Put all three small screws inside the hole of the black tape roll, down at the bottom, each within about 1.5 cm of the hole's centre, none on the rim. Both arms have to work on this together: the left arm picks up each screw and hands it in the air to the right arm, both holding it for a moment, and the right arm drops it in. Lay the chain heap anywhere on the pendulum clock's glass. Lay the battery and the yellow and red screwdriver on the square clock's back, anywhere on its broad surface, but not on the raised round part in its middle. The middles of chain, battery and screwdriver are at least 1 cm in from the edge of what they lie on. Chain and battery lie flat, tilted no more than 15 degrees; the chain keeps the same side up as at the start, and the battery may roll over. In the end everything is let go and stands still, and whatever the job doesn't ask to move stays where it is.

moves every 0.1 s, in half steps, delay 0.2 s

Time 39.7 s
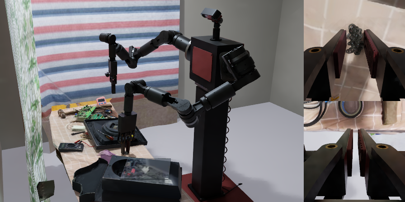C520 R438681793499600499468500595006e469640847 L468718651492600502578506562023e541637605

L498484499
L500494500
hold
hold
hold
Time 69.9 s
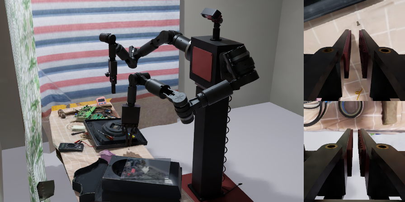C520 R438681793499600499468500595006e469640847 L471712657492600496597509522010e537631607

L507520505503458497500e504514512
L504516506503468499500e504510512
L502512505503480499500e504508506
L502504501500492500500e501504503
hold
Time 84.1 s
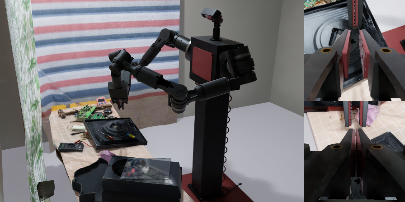C520 R461665686501565424400501499001e480655818 L461665681499577564600500500012e534617597

R453578583526500505500e480488544
R411638670551500506500e462470580
R383662751570502506500e452450608
R425596671544504503500e470464572
R429574696547504500500e472454577
R418576779565500498500e463430597
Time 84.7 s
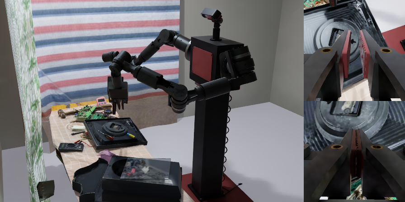C520 R442693725497588453400497500001e474649832 L461665681500577564600501500012e534617597

R439544697545504499500e477450568
R456516680539504497500e483450558
R464506698543502494500e482442562
R468498663534506495500e488450551
R488494568513502498500e494478521
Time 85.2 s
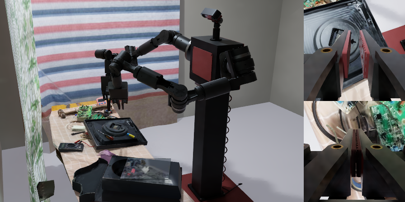C520 R429703779500600494400500499000e469638848 L461665681500577564600501500012e534617597

R496498516
hold
hold
hold
R501512498
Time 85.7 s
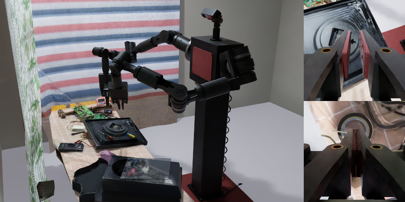C520 R427703787501600500400501500000e468633853 L461665681500577564600501500012e534617597

R501524498
R501528498
R501530498
R500524500
R502524501
R500526500
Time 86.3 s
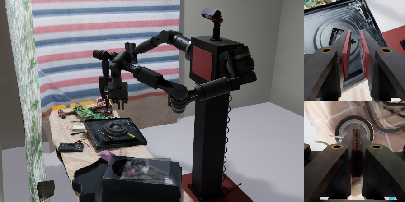C520 R427708786501600500400501499000e469635853 L461665681500577564600501500012e534617597

R502524501
R503512499500502500509
R500504500500500500509
R500502500500500500507
hold
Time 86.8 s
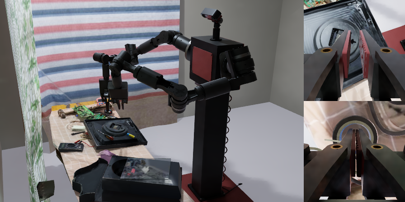C520 R427712786501600500400501500004e470637853 L461665681500577564600501500012e534617597

hold
hold
R498488499
R496476499
R496470499
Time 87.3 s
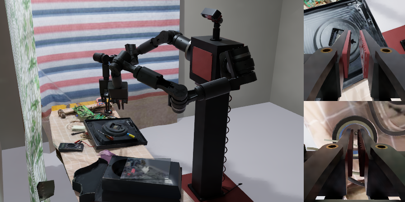C520 R427712787501600500400501500005e470636853 L461665681500577564600501500012e534617597

R494470498
R496478499
R499480504500500500507
R500476511500500500507
R499474515500500500506
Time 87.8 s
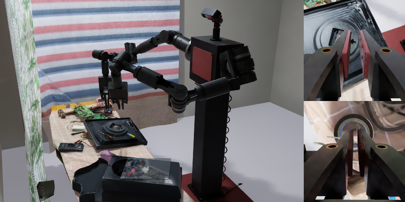C520 R427706787501600500400501500006e468634853 L461665681500577564600501500012e534617597

R499474515
R502474513
R501482509
R499494504
hold
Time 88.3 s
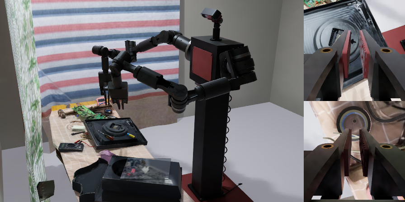C520 R427700790501600500400501500010e467631854 L461665681500577564600501500012e534617597

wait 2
L502510488497502503500e501500496
L503540456485510512500e511508483
L508576414471518521500e524516462
L520608375457528529500e538522443
L534624348450538533500e551526429
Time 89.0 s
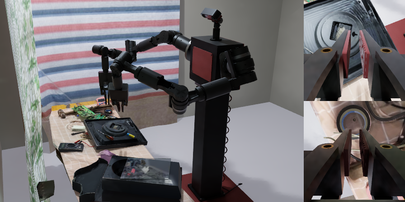C520 R427700790501600500400501500010e467631855 L462672672497583556599509492012e537619592

L549628335445546529500e561526424
L566622335444552524500e568520425
L579610348446558521500e571516428
L582590372453556513500e566510437
L582572398461550507500e560504447
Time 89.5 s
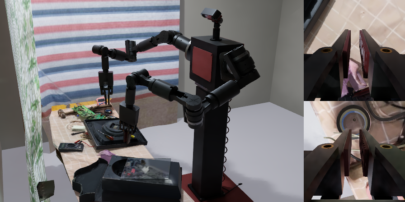C520 R427700790501600500400501500010e467631855 L475702633488598515579519442012e550624576

L568552425471540504500e547500459
L543530458483524500500e527500478
L519512483494510500500e512500491
L505504498
hold
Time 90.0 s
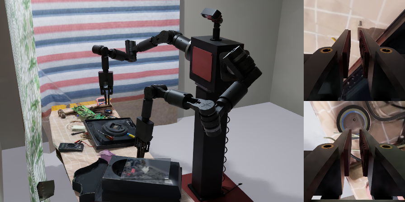C520 R427700790501600500400501500010e467631855 L488714617486599497557506418012e561625567

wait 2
L502510501e502504501
L509532505500496500500e505514504
L512536507e507516505
L509522503e504508501
L502506501
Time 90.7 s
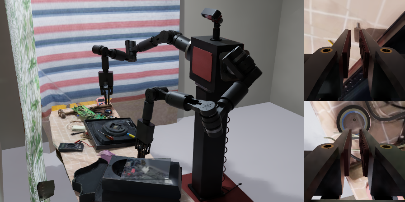C520 R427700790501600500400501500010e467631855 L489718617486599497558506419012e562626566

hold
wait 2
L499504497e501506503
L496512494e506520506
L496514492e507524509
L499508497e504514506
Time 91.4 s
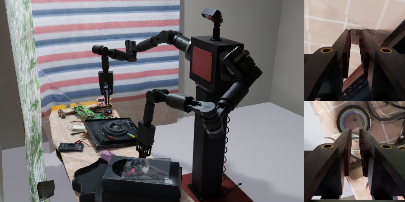C520 R427700790501600500400501500010e467631855 L489720617486599497558506419012e562627567

hold
hold
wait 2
L499502497e502504501
L499502496e505512504
L499502496e505514504
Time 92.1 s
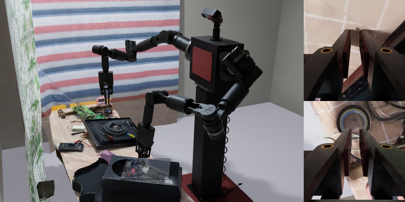C520 R427700790501600500400501500010e467631855 L489721616486599497558506419012e563630568

Le503506503
hold
hold
hold
hold
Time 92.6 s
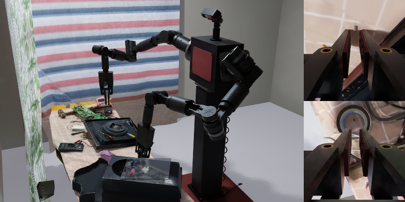C520 R427700790501600500400501500010e467631855 L489721616486599497558506419012e564632568

L502504501e501506503
L502508501e506516506
L504510501e506518506
L504508501e503510503
L500506500
L500504500
L500504500
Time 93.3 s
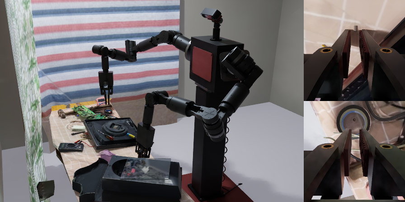C520 R427700790501600500400501500010e467631855 L489721616485599497558506419012e565634569

L500506500
L502506501
L500506500
L500504500
L500504500
L502506501
L502506501
L500504500
L500504500
L501504498
L505498504503486497500e497502503
L512486513512462491500e490504509
L515484516513460488500e490504509
L506488513506482494500e494502506
L499496504
hold
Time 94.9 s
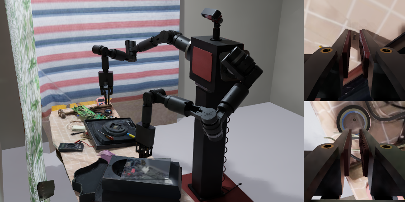C520 R427700790501600500400501500010e467631855 L491720618492600501575507434012e564635571

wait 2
L499502502e501506504
L497506501e504520512
L499508502e506522513
L501506503e504514508
hold
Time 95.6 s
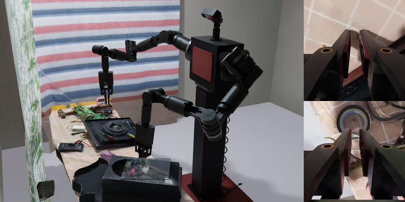C520 R427700790501600500400501500010e467631855 L491720618491600501575507434012e564637572

hold
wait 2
L501502498e504506501
L504506495e509512505
L504506495e509514505
L503504499e505508504
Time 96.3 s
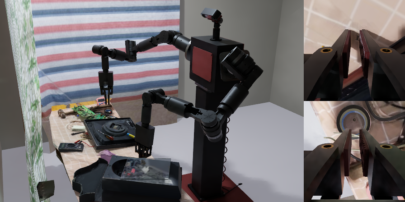C520 R427700790501600500400501500010e467631855 L491721618491600501575507434012e564639573

hold
hold
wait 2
L500502500e503506503
L500508500e505514508
L501510503e505516508
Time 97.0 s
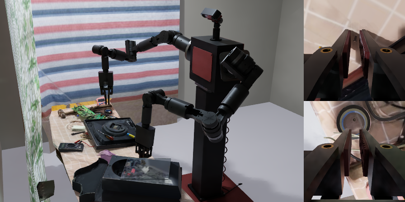C520 R427700790501600500400501500010e467631855 L491721618491600501575507434012e565640574

L502506501e504510506
L500504500
hold
L500504500
L500504500
